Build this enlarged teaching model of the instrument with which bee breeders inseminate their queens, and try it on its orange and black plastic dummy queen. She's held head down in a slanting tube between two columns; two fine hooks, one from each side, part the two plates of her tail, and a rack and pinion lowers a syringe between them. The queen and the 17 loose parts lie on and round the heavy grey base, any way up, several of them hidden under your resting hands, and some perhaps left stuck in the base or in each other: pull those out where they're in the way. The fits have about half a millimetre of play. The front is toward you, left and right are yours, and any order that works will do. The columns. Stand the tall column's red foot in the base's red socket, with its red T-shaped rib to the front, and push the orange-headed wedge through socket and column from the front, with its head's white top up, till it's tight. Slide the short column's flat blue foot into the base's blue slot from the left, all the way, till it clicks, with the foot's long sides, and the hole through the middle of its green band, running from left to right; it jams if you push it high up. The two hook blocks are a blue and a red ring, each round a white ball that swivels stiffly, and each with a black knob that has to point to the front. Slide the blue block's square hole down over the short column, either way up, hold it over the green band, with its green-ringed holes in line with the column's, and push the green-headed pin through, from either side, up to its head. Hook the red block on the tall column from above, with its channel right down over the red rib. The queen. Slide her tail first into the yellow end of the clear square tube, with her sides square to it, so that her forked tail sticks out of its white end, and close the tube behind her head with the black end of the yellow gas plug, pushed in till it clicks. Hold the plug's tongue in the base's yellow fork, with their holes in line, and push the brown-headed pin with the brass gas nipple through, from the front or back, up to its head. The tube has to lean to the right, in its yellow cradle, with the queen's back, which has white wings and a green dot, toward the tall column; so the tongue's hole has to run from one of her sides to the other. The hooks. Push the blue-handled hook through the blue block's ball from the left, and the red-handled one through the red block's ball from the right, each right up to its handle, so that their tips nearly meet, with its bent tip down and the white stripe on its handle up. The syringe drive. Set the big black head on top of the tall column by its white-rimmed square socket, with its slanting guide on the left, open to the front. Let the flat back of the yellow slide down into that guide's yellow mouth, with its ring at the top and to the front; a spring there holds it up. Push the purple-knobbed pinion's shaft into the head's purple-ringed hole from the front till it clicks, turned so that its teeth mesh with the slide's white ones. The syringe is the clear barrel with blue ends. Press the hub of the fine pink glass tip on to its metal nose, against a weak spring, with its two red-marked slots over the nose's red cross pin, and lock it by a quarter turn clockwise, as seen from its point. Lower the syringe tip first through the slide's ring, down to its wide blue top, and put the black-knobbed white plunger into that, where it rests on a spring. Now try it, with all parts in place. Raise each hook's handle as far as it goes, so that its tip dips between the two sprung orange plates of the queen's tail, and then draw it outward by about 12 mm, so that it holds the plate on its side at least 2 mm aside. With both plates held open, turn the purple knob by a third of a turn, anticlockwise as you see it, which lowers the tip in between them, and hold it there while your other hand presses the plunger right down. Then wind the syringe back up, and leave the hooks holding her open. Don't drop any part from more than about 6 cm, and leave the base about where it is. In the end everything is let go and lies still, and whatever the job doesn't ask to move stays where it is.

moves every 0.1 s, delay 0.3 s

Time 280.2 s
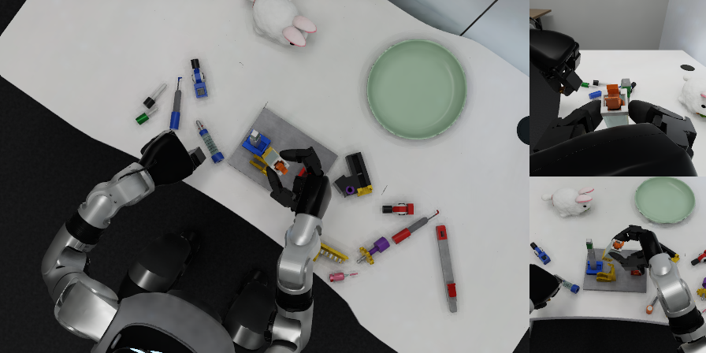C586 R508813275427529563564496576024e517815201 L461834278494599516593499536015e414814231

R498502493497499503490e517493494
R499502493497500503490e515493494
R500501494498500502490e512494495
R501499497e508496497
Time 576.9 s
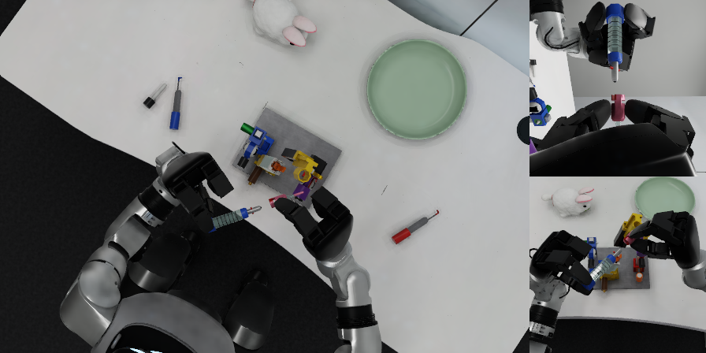C586 R509780257424501565500400502013e541798190 L481779247549500413500400501021e442812244

L500500500512500504490
L500500500524500509490
L499500500532500512490
L499500500532499512490
L499500500532500511490
L500501500533500512490
L500501500533499512490
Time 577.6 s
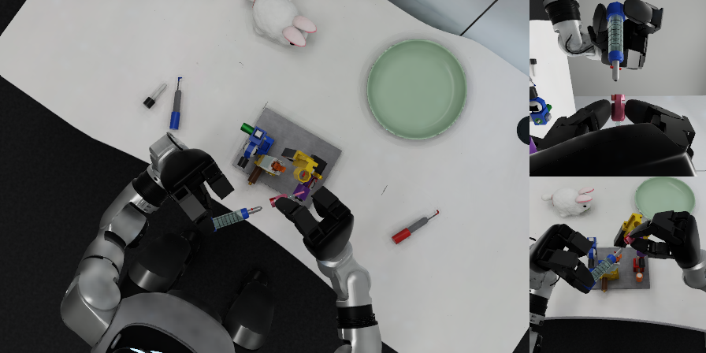C586 R509780257424501565500400502013e541798190 L481779247547535419512406467021e440806251

L499501501533499512490
L499501501533499512490
L500501501533499512490
L500501501521499508490
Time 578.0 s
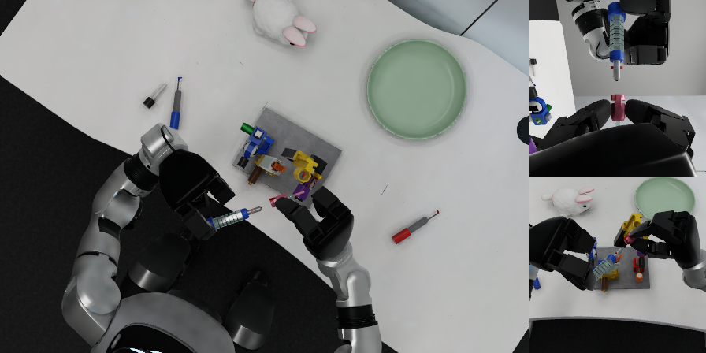C586 R509780257424501565500400502013e541798190 L481779247539570441523430433021e439797258

L499501501510499504490
L499500502
L499498502
L500498502
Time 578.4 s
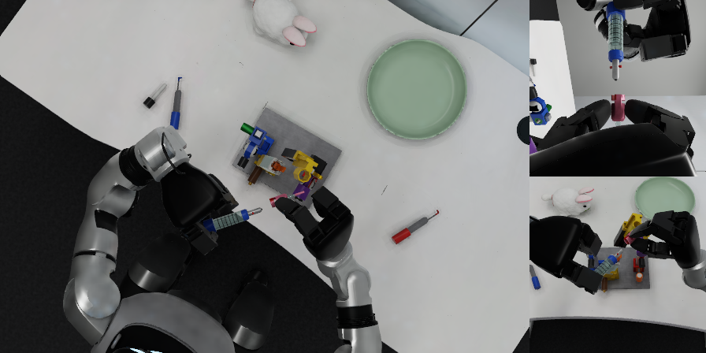C586 R509780257424501565500400502013e541798190 L482780247530588463529455416021e439791261

L500498502
L500498502
L500498502
L500498501
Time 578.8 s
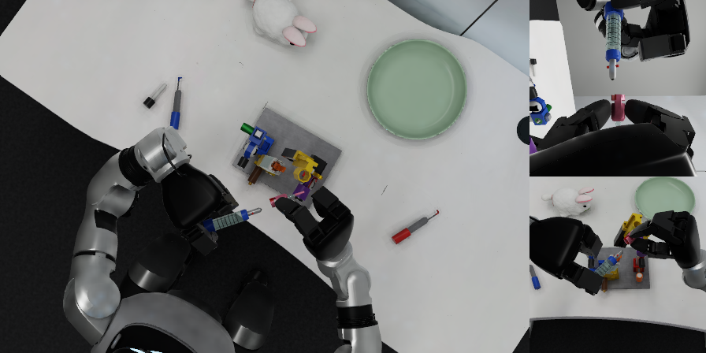C586 R509780257424501565500400502013e541798190 L481780247530589464530456415021e439791261

hold
hold
hold
hold
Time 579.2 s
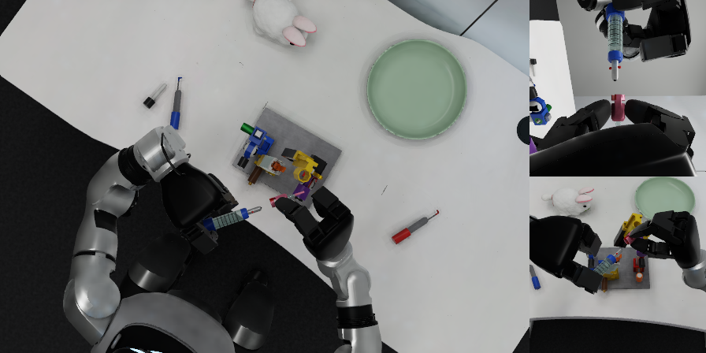C586 R509780257424501565500400502013e541798190 L481780247531588465530456415021e439792260

L500500500487500496490
L500500500475500491490
L499500500467500488490
L499498500467500487490
L499498500467500487490
L499498500467500487490
L499499500466501487490
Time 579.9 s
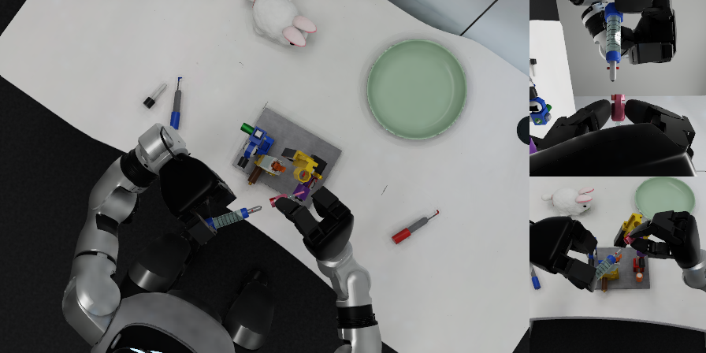C586 R509780257424501565500400502013e541798190 L481780247540568438524427436021e439798257

L500499500467501487490
L500500500467501487490
L499500499467500487490
L499500498479500492490
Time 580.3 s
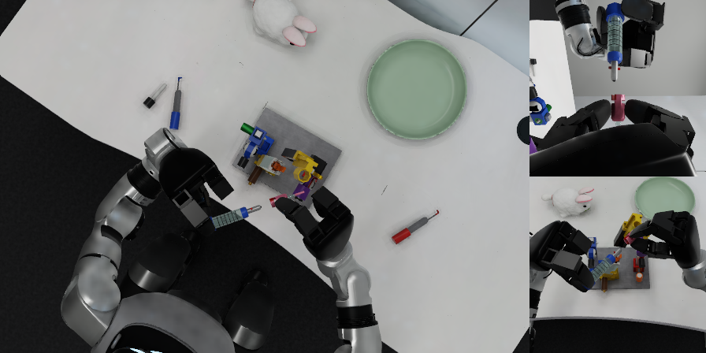C586 R509780257424501565500400502013e541798190 L481779248548530417511405472021e440807250

L500500497492501497490
L501500496
L501501496
L501502495
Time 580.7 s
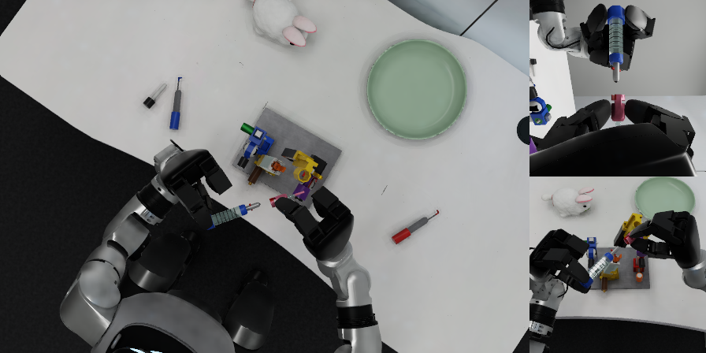C586 R509780257424501565500400502013e541798190 L481779248551499414500400501021e441813244

L501502495
L501501496
L501501497
hold
hold
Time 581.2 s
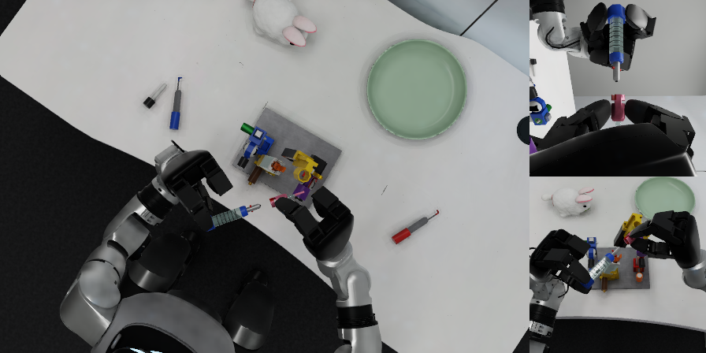C586 R509780257424501565500400502013e541798190 L481779248549499413500400501021e441813243

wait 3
R497501499500500501490
R494502498501499503490
R492503498501499504490
R492505498500499505490
R494505498500500503490
R494504498
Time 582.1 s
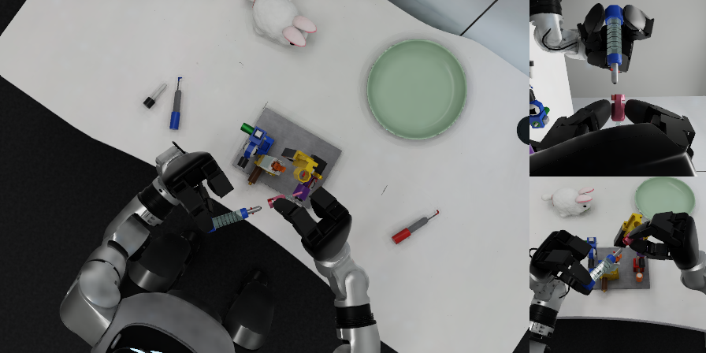C586 R508779257423498564503400500013e541799190 L481779247549499413500400501021e441813243

R494503498
R493502497
R492503497
R494503498
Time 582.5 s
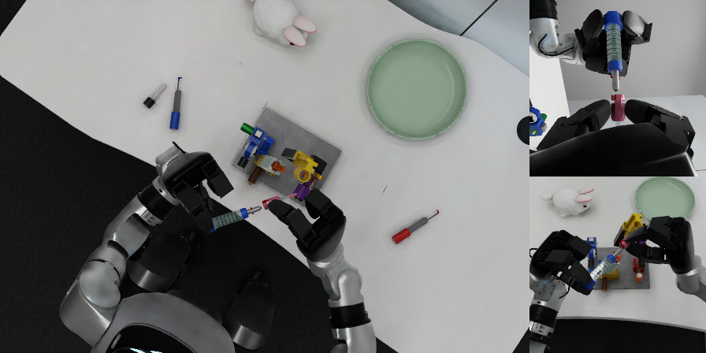C586 R506780256423496564505400499013e540800190 L481779247549499413500400501021e441813243

R496503499
R496503499
R497503499
R497503499
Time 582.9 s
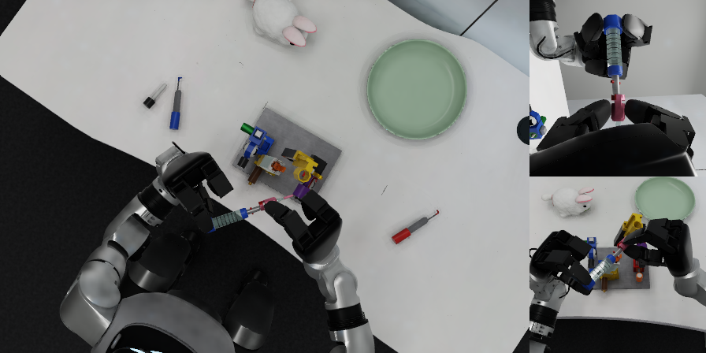C586 R505780256424495565506400499013e540801190 L481779247549499413499400501021e441813243

R497503499
R497503499
R497502499
R497502499
R497502499
R497501499
R498500499
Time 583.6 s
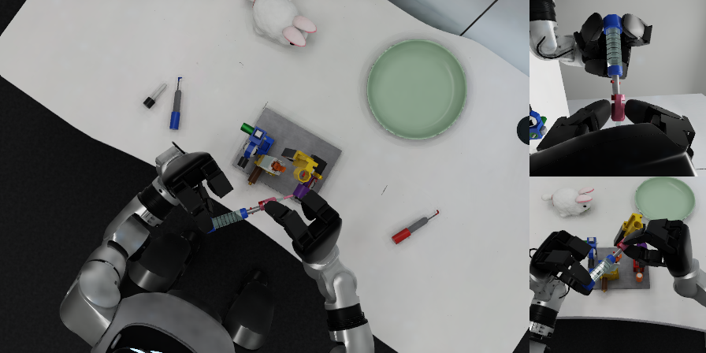C586 R505780256424495565506400500013e540801190 L481779247549499413500400500021e441813243

R503499501
R505499502
R505499501
R503499501
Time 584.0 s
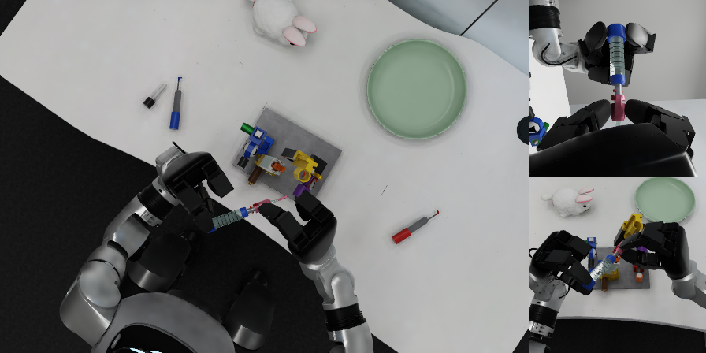C586 R503781255422497562505400501013e540801190 L481779247549499413500400501021e441813243

R499499500
R497499499
R495499498
R496499498
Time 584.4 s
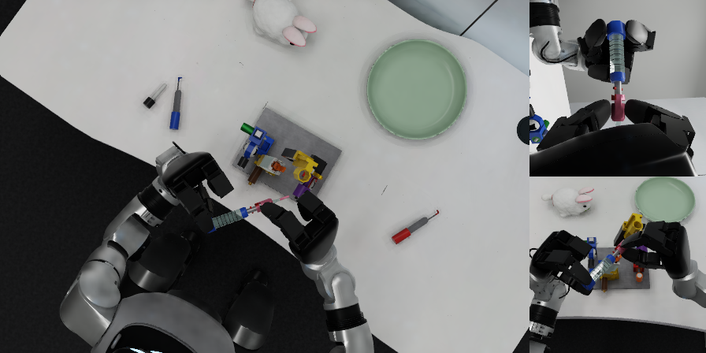C586 R504781256423496564505400500013e540801189 L481779247549499413500400501021e441813243

R497499498
R498499499
R498500499
hold
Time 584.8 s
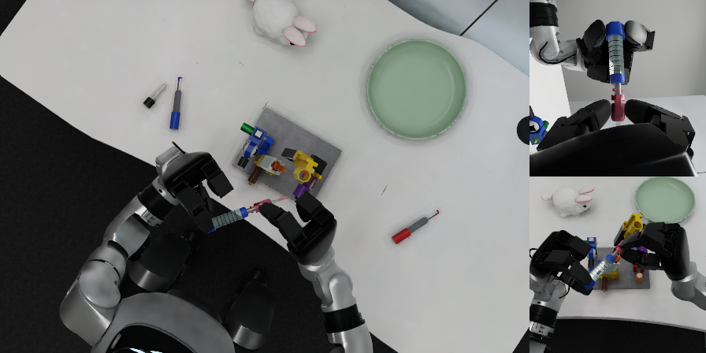C586 R503780255424496564506400501013e539801189 L481779247549499413500400501021e441813243

hold
hold
hold
hold
R499500500496499499490 L500500501503500502490
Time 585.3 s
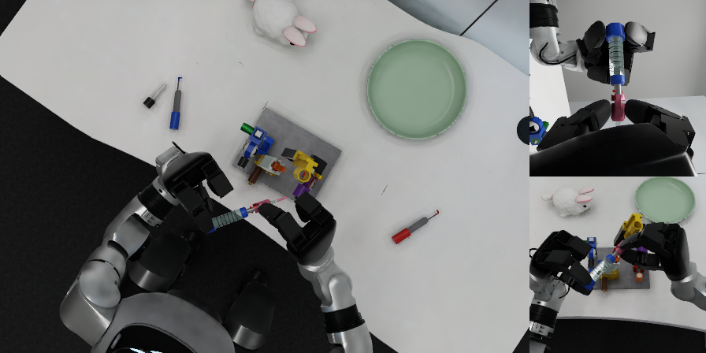C586 R503780255423496564505400500013e540801189 L481779247549499413500400501021e441813244

R498499499492499497490 L500500501507500503490
R497499499491500497490 L500500500508500503490
R497498499493500498490 L499500500506500502490
R496498499495499499490 L499500500505500501490
R495499498495498499490 L499500500505500501490
R495498498497498499490 L499500500503500501490
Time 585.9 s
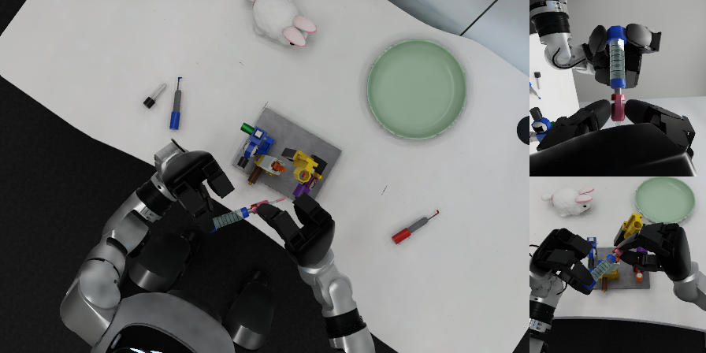C586 R502781255424505565501400509013e541800188 L481779247549508413503400493021e441812245

R496499498
R496498498
R496498498
R496498498
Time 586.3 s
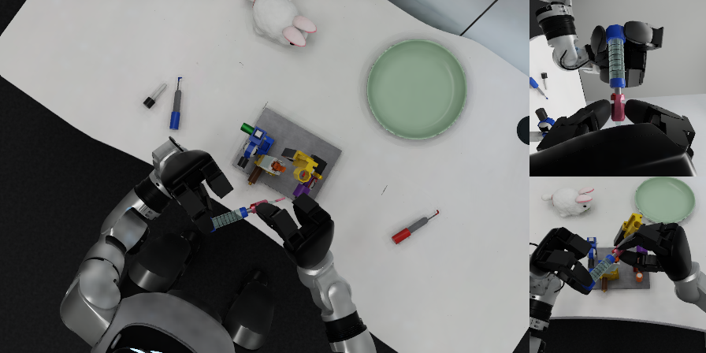C586 R502781255424508565501401513013e541799187 L481780247549512414504401489021e441811246

R496498498
R496498498
R497499498
R497499498
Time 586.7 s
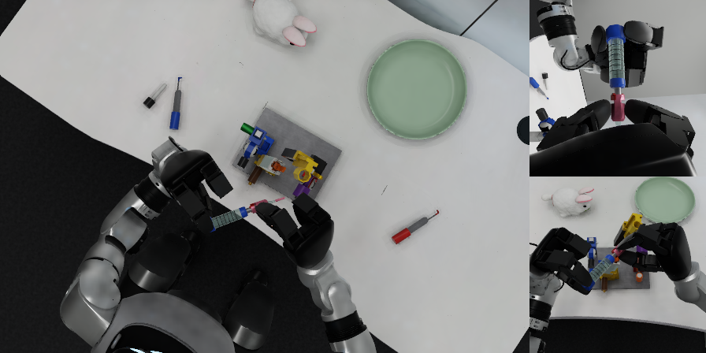C586 R502781255424508565501401513013e541799187 L481780247549512414504401488021e441811246

R498499498
R498499498
R498499499
R498499499
R498499499
R498500499
R498500499
R498500499
R498500499
R499500499503499502490 L501500501497500499490
R500500499506499503490 L501500501494500498490
R500501500508500503490 L501500501492500497490
R499502500508500502490 L500502501491499498490
R499503500508501502490 L500502501491499498490
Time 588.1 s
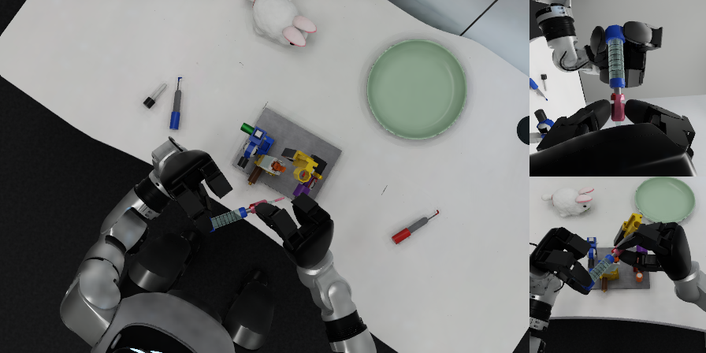C586 R502780255423505564503401511013e541799188 L481779247549509413502400490021e441811246

R500503499508501503490 L501502500492499498490
R503502501508503503490 L500501500492499498490
R503502501507503503490 L500501500492499498490
R503502501504502502490 L500501500495499499490
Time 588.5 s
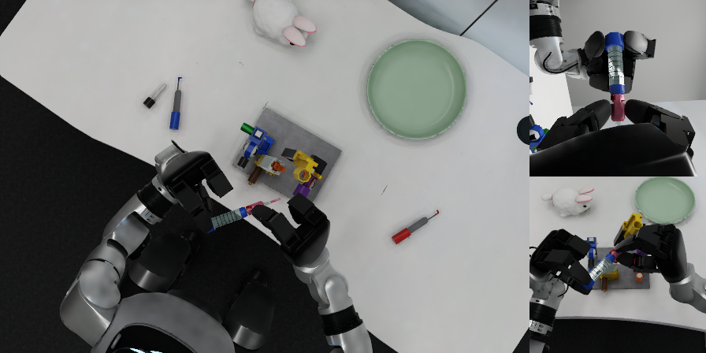C586 R500780254422496563506400501013e539802189 L481779247549499413499400500021e441813244

R503503501
R503503502
R503502502
R503502502
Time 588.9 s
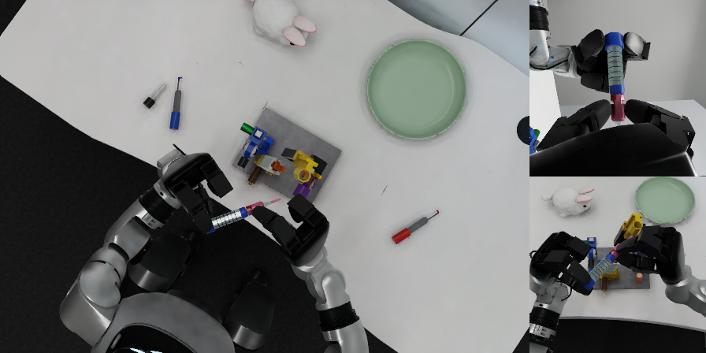C586 R500780254422490562508400495013e538803190 L481779247550494413497400505021e442814242

R503502502
R502501501
R502501501
R502500501
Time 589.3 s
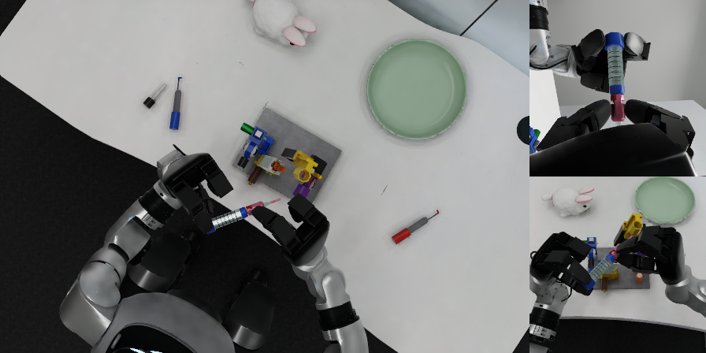C586 R500780254423490563508400495013e538803190 L481779247550493414498400506021e442814242

R502500501
R502500501
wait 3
R499500500499501499490
R497500499 L500500500502500500490
R496500499497501498490 L500500500503500501490
R496500498496500498490 L500501500504501502490
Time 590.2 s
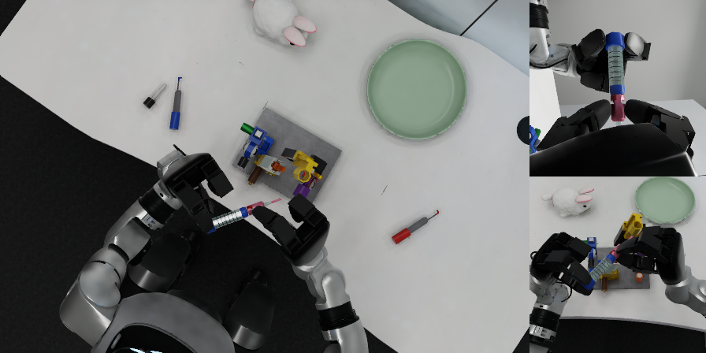C586 R500780254423490563508400495013e538803190 L481779247550493414498400507021e442814242

R496500499489498496490 L500500500510501504490
R496499499484497494490 L501500500516502506490
R497499499480497493490 L501500500519502507490
R497499499480498493490 L501500500519501507490
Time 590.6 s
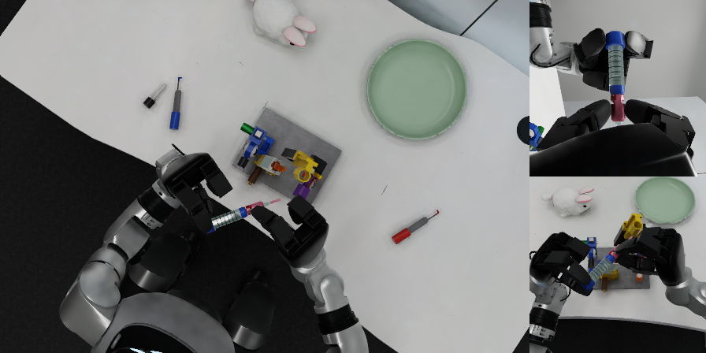C586 R500780254424496565505400500013e539802188 L481780247550498413500400502021e441813243

R497500499479498493490 L500500500520501508490
R497499500479498493490 L500499501520501508490
R497499500479497493490 L500499501520502508490
R497499499479497493490 L500499500519502507490
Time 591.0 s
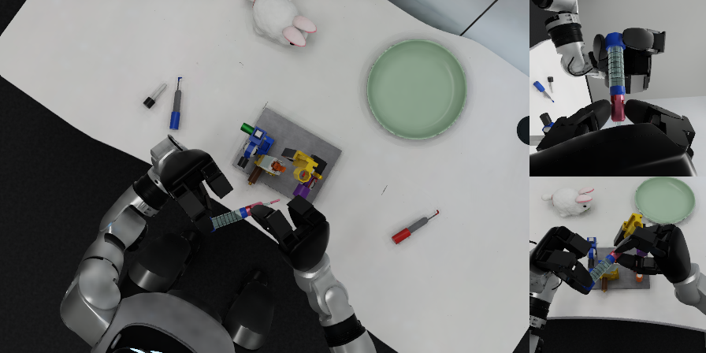C586 R500780254424518563496403523013e543797186 L481780247548524416509403478021e440808249

R497500499479498493490 L501500500519502508490
R498500499479498493490 L501500500520501508490
R498500499479498493490 L500499500520501508490
R498500499479497493490 L500499500520501508490
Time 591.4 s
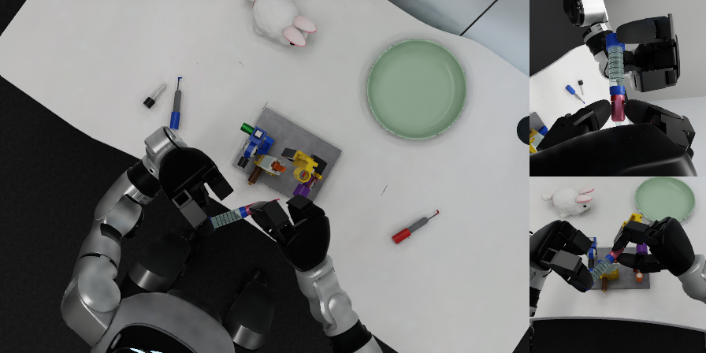C586 R500780254426540555487412546013e545790186 L481780247543548424517412455021e439803254

R498500499486498496490 L501499500513501505490e504491505
R499500499493498499490 L501499500507501502490e505497502
R499500498
R498499498 L500498502
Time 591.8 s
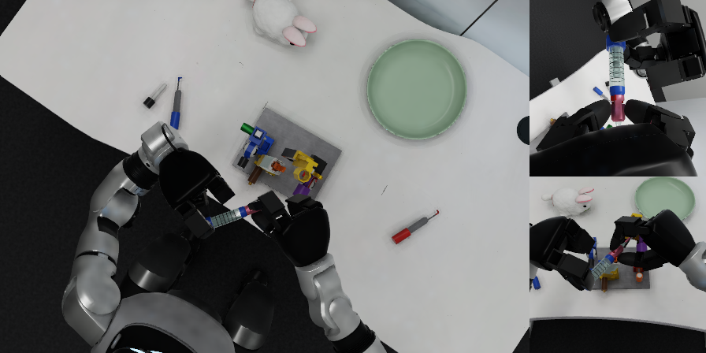C586 R500780254429556543480426564013e546784187 L481780247537566435523426437021e439798257

R498499499 L500498502
R498499499 L500498502
R498499499 L500498502
R498499499 L500498501
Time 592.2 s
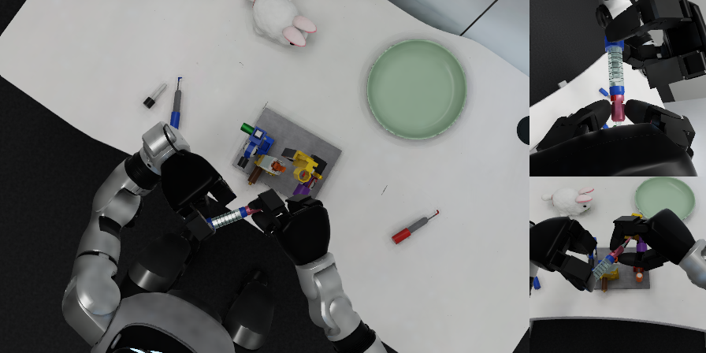C586 R500780254429557542480427566013e547783187 L481780247536568437523428435021e440798257

R498499499
R498500499
R498500499
R498500499
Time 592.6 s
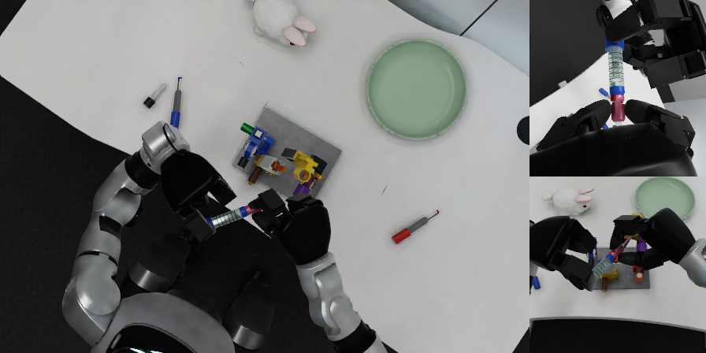C586 R500780254429557542480427566013e547783188 L481780247537569437523428435021e440798258

hold
R499500499497499498490 L500500500503500502490
R499500499493499497490 L500500500507500503490
R500501499490499497490 L500500500510500504490
R500503499489500497490 L500502500511500505490
R500504500492500498490 L500503500507500504490
R500504500495500499490 L501503500504500503490
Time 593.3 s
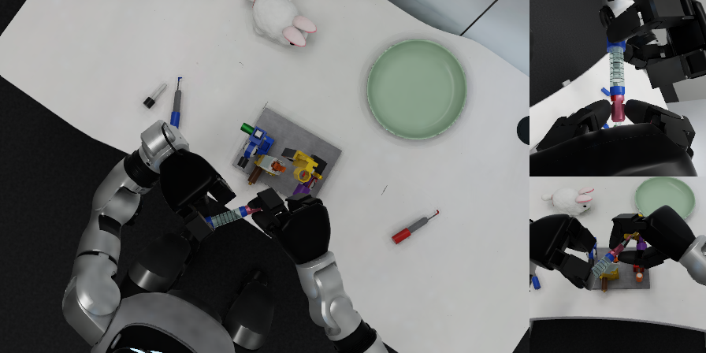C586 R500779254430561538477431569013e547782188 L481779248536572441524431431021e440796258

R501504500497500500490 L501503499503500502490
R501503500 L501503499
R500503500 L500502499
R500502500
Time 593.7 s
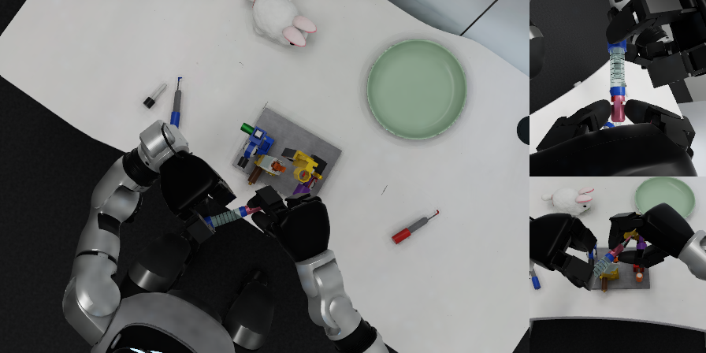C586 R500779254431564535476435572013e547780189 L481779248534576444525435428021e440795259

hold
hold
hold
hold
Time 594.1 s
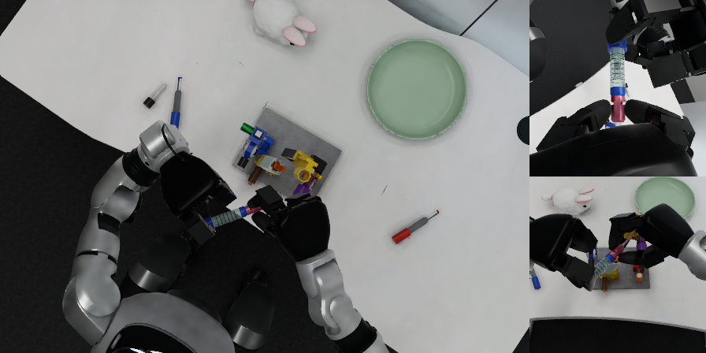C586 R500780254431564534476436573013e547780189 L481779248534577445526437427021e440795259

hold
R502500501
R504500502 L500500500498500500490
R505500502501501500490
R507500503502501501490
R507501503
R506500503
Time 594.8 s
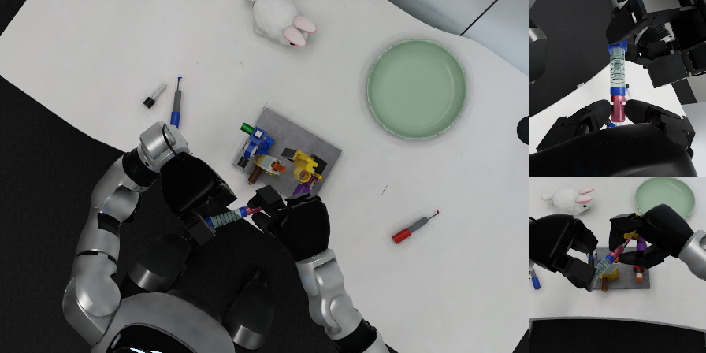C586 R500780254431565532475437573013e547780189 L481780247533577446526437427021e440795259

R506500503
R506500503501503499490
R506500503501503499490
R506500503501503499490
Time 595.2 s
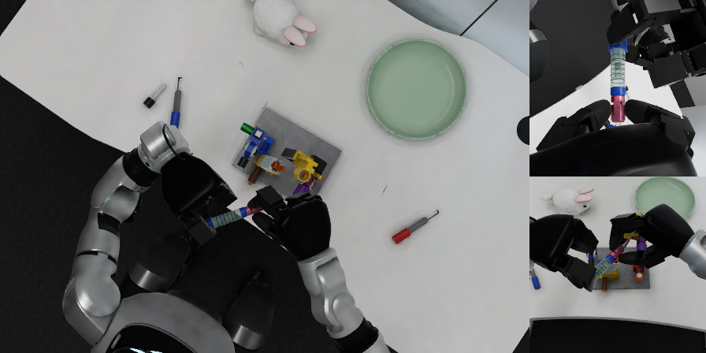C586 R500780254430563532475436573013e547781189 L481780247533577445526437427021e440795259

R505500503
R505500502
R504500502
R504500502
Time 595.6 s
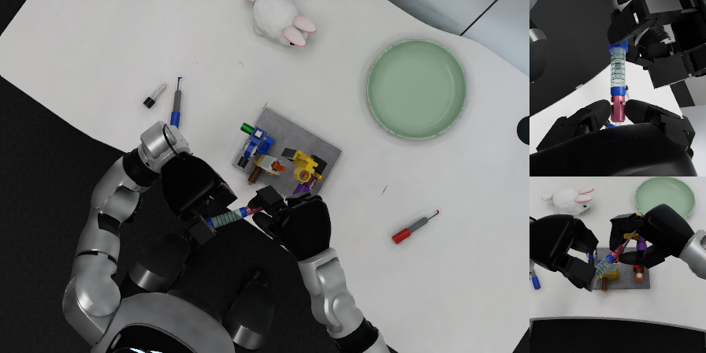C586 R500780254430564532475436572013e547781189 L481780247533577445526436427021e440795259

R504500502
R504500501
R503500501
R503500501
R503500501
R502500501
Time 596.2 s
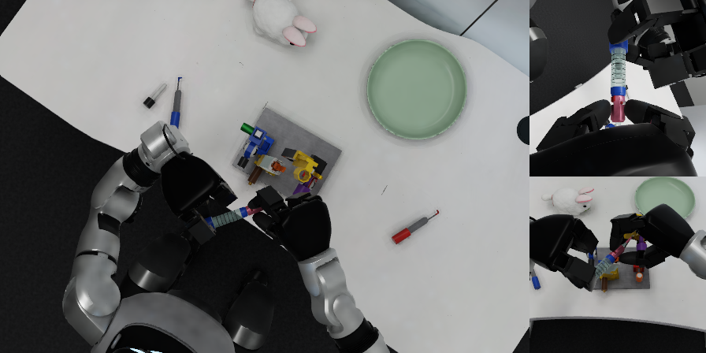C586 R500780254430564533475435572013e547781189 L481780247533576445526436428021e440795259

R502500501
R502500501
R502500501
R502500501
R502500501
R502500501
R502500501
R500500501500501500524
R498499500500501500524
R498500500500501500517
R490498495500495501513
R490498496501495501510
R490498496500495501508
R490498496500495501506
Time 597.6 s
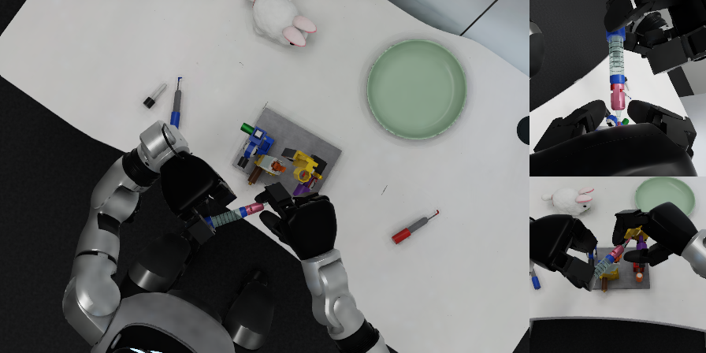C586 R503780255433564536479436574024e547780188 L481780248533576445526436428021e440795259

R490499496500495501506
R492499496500496500506
R494499497500497500505
R497500498500498500505
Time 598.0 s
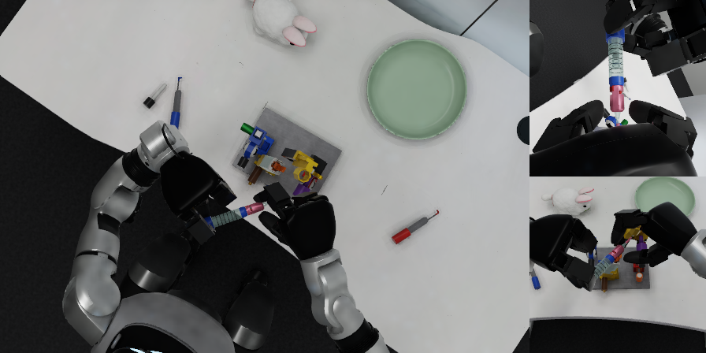C586 R502780255432564536478436573027e547780189 L481780248534576445526436428021e440795259

R499501499500499500505
R499501500500499500505
R501502500499500500505
R501501500499500500505
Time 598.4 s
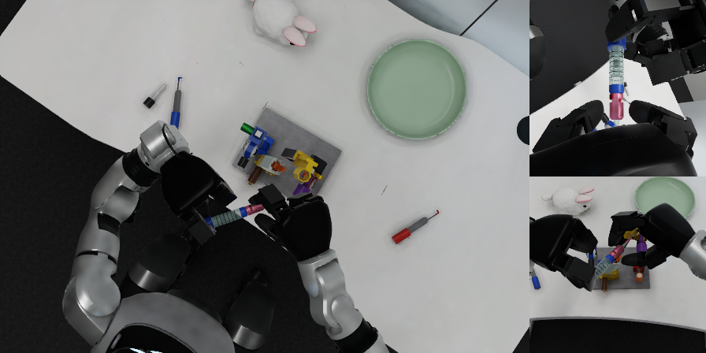C586 R500779254431564534476435572027e547780189 L481780248533576445526436428021e440795259

R501500500500501500505
R501500501500501500505
R501500501500501500505 L496488494495504498490
R501500501500500500505 L492476488490507497490
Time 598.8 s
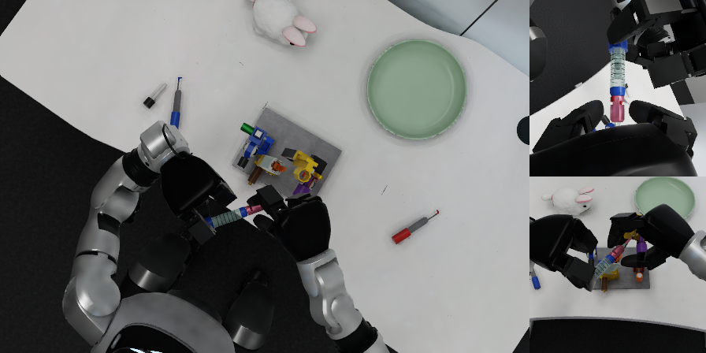C586 R500780254431564533475436572027e547780189 L481780248533576445526436428021e440795259

R500500500500500500505 L486465481484512497490
R500500500500500500505 L483460477481514498490
R504495497500500500505 L477453472478518501490
R511489495500500500505 L472449468476521503490
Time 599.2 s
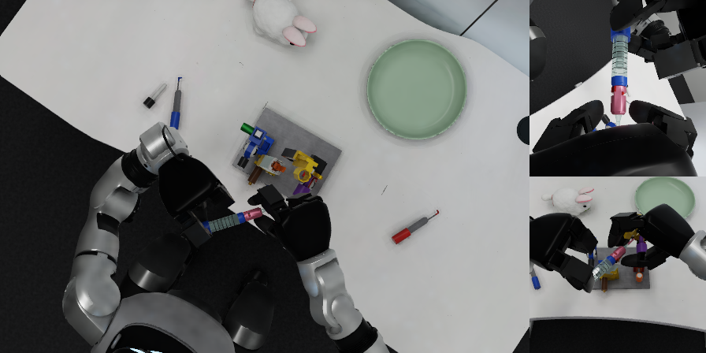C586 R500780254431564534476436573027e547780189 L479774244531570436520429432021e439795259

R513485492501499500505 L477442469472518509490
R513484491501499501505 L484439471470514514490
R503489486501499501505 L511443496473499513490
R494493481501500502505 L535449520477486510490
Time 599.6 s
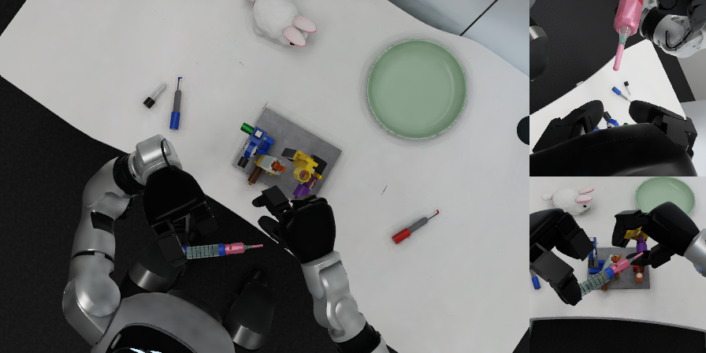C586 R503778253432565534476436573027e547779186 L471756234513549414509413452021e437791261

R485498475500500501505 L551455541479477509490
R482500471500500500505 L556461549480474509490
R487501480500499500505 L557467552480475511490
R493500491500499501505 L558471553479476513490
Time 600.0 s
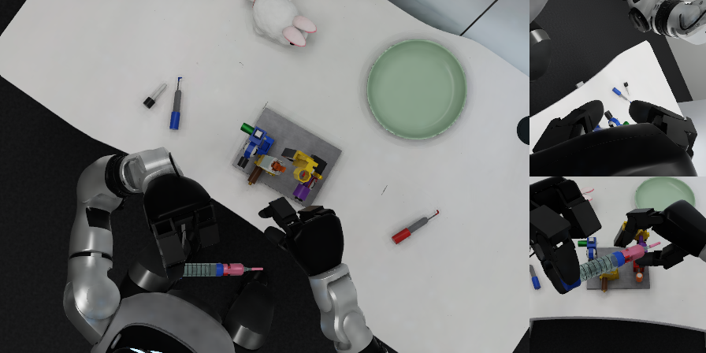C586 R503775247431564535477435573027e547776181 L478737235516525405523405478021e438783263

R498499499500500501505 L561478552478477517490
R500500500499500501505 L564483550477478520490
R500500500500500500505 L569495541478480525490
R501499501500500500505 L571504534478482529490
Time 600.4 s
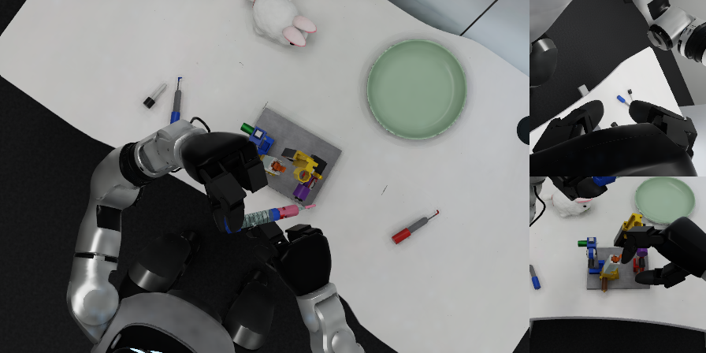C586 R500775242431564534476435572027e547775177 L499725252540507408538408509021e447773263

R501500501500500500505 L569518522481483533490
R501500500500500500505 L565527514484483535490
R500500500500500500505 L549526514484480531490
R500500500500500500505 L535520518483476526490
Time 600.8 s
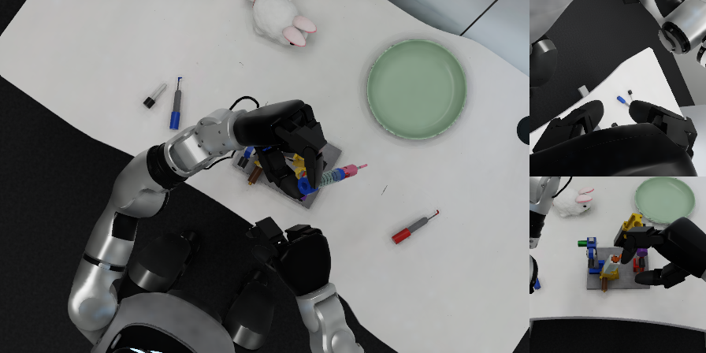C586 R500775242431564534476436573027e547775177 L523724261556502417560430539021e458762258

R500501500500500500505 L507507526481471516490
R500501500500500500505 L489498527480469509490
R500501500500500500505 L482520506488477515490
R500500500500500500505 L487548484494486527490
